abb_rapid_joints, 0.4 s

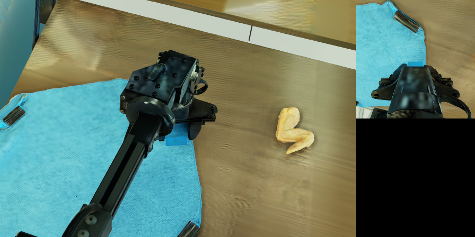R joints 0 17 -1 2 75 -25, 355 -1 60, -2 1 -100, 41 -91 -2, 30. Camera 99 -98 710, 38 14 -91, 34 -94 0
MoveAbsJ [-0.2,16.6,-0.8,2.1,74.9,-25.4], vmax, fine, tool0;
g_MoveTo 29.7;

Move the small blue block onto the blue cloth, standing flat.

MoveAbsJ [8.9,9.3,10.3,2.0,68.9,-16.1], vmax, fine, tool0;
g_MoveTo 0.0;
